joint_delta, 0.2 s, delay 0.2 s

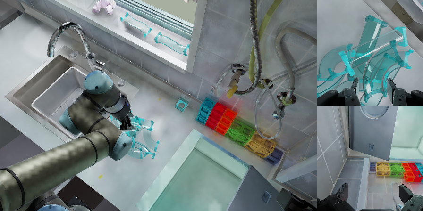R joints 44 -126 109 -96 -71 -42, 377 -285 628, 48 -3 -87, 1 100 -3, 88. L joints 85 -92 133 -141 -99 45, 427 267 292, 16 -16 -97, 76 65 2, 50. Camera 166 -47 1156, 39 27 -88, 56 -83 0

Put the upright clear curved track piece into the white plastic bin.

L500506503492500500501
